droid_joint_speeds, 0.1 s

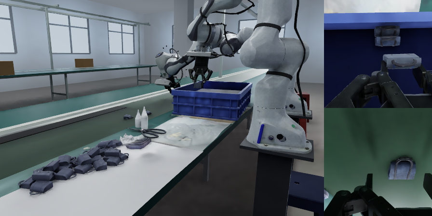R joints 16 66 -20 -54 -13 108 110, 753 -348 47, -10 -52 -85, 99 -17 -1, 71. L joints -45 7 5 -126 13 124 36, 410 12 167, 0 24 -97, 100 8 2, 40. Camera -114 1270 335, 51 -83 -22, -85 -52 0

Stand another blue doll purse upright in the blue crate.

[0.00, -0.01, 0.01, -0.01, 0.01, 0.00, -0.02, 0.20, 0.02, 0.08, 0.01, -0.10, 0.01, 0.16, 0.01, 0.99]
